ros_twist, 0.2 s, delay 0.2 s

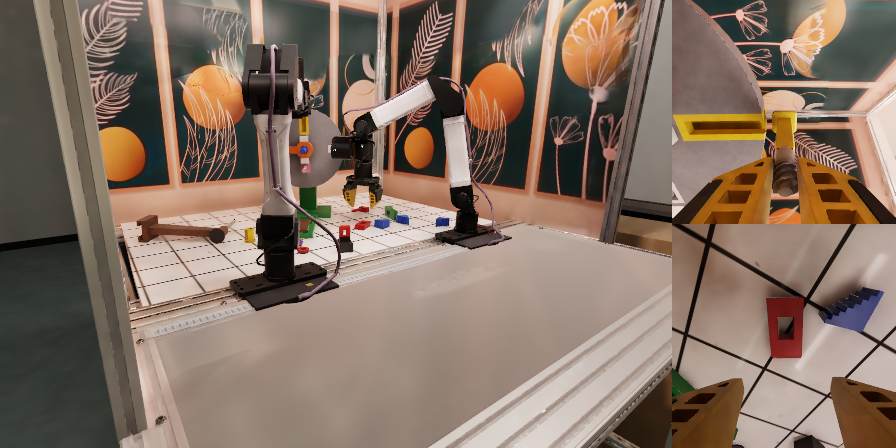R 244 -100 79, 1 1 -100, -86 -50 -1, 59. L 385 33 394, 82 -58 2, -1 2 100, 14. Camera -667 608 328, 80 -54 -26, -55 -83 0

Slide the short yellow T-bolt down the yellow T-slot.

right_twist: {linear: {x: 0.000, y: 0.000, z: 0.000}, angular: {x: 0.00, y: 0.00, z: 0.00}}
right_gripper: {position: 0.060}
left_twist: {linear: {x: 0.000, y: 0.001, z: -0.016}, angular: {x: 0.00, y: 0.00, z: 0.00}}
left_gripper: {position: 0.000}
